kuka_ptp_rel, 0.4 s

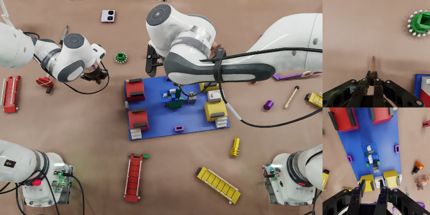R joints 32 15 29 -102 -15 103 -20, 322 -58 252, 0 -24 -97, 100 -4 1, 36. L joints -16 12 -8 -147 19 162 -51, 421 338 43, 7 4 -100, 16 -99 -3, 9. Camera -94 15 1027, 35 1 -94, 1 -100 -1

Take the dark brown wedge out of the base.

R: PTP_REL {A1 2.19, A2 3.56, A3 0.35, A4 2.86, A5 -2.10, A6 -0.43, A7 -1.50}
L: PTP_REL {A1 -0.02, A2 -0.02, A3 -0.02, A4 -0.02, A5 0.02, A6 0.01, A7 -0.06}
L: GRIP(0.1)
